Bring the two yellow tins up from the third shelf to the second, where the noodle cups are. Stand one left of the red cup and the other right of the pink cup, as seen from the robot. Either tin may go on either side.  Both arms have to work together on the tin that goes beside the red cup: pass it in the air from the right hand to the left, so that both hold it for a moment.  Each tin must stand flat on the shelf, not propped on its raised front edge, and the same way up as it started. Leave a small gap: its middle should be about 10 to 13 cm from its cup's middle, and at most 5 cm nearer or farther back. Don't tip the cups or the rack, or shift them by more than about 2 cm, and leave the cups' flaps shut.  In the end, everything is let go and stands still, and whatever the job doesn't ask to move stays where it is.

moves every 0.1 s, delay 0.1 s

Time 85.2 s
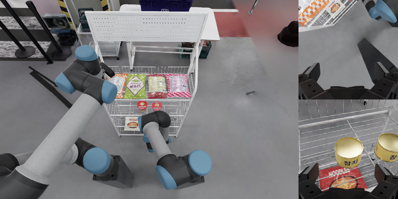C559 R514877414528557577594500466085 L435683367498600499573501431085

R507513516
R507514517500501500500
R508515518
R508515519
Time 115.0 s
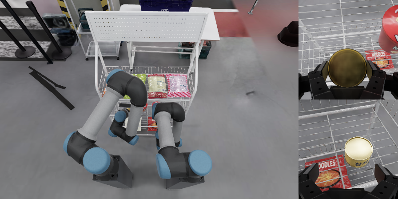C559 R535874412520569569596500472085 L453809409506582557599500490059

R509504500500503500500
R508503500
R507503500500503500500
R507503499
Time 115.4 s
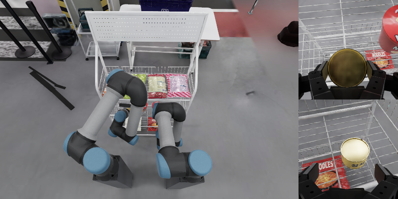C559 R537875413522569569595500470085 L452809409506582557599500490059

R506503498
R506504498499502500500
R505504498
R505504498499502500500
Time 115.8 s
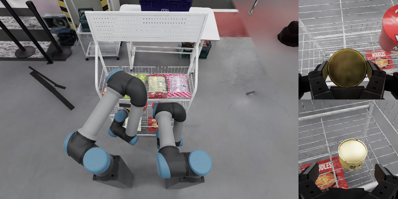C559 R538875413523569568595500468085 L452809409506582557599500490059

R505503498
R505503499500502500500
R505503499
R505503499500502500500
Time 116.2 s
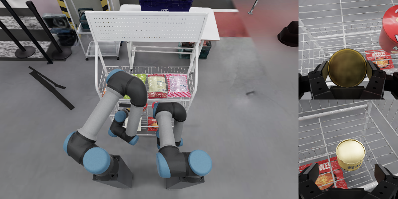C559 R539875414524569568594500467085 L452809409506582557599500490059

R505503498
R505503498499502500500
R504504497
R503504497
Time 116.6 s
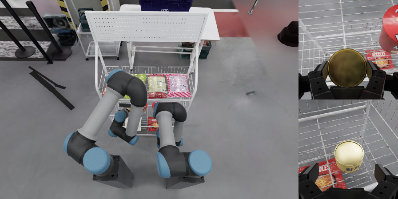C559 R540875414524569568594500466085 L452809409506582557599500490059

R502503497
R501503498
R501502498
R501502498
R501502498
R501502498
R501502498
R501502498
R500502498
R500502498
R500501498
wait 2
